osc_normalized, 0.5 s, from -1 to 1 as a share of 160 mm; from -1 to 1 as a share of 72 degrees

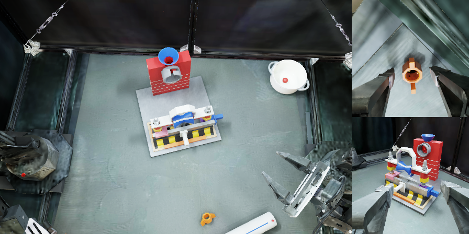R -21 -210 220, 60 80 4, 80 -61 4, 59. L -230 364 15, 1 0 -100, 70 71 1, 44. Camera -180 24 943, 36 2 -93, 5 -100 0

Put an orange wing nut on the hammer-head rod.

[0.000, 0.000, 0.000, 0.000, 0.000, 0.000, -1.00, 0.007, -0.002, 0.000, -0.003, 0.004, 0.002, 1.00]
